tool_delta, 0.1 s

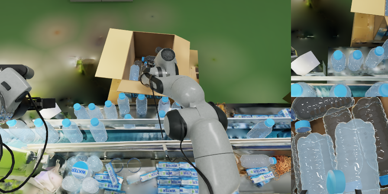R 65 1081 800, -12 91 40, 90 27 -34, 52. L -329 562 296, 0 87 50, 100 0 0, 89. Camera 1068, 0 87 49, 100 0 0

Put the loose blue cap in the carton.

R500490499501500499501
